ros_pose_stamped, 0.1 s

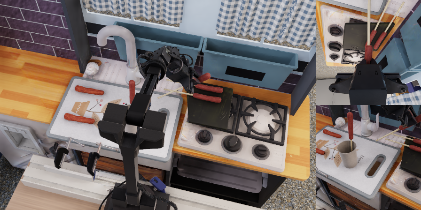R 336 -78 162, 29 -50 -81, 94 30 15, 11. Camera -223 -94 878, 54 11 -84, 22 -98 1
pose: {position: {x: 0.3359, y: -0.0778, z: 0.1618}, orientation: {x: 0.578, y: 0.757, z: -0.119, w: 0.281}}
gripper: {position: 0.0113}

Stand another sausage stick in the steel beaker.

pose: {position: {x: 0.3311, y: -0.0545, z: 0.1842}, orientation: {x: 0.530, y: 0.759, z: -0.145, w: 0.349}}
gripper: {position: 0.0064}
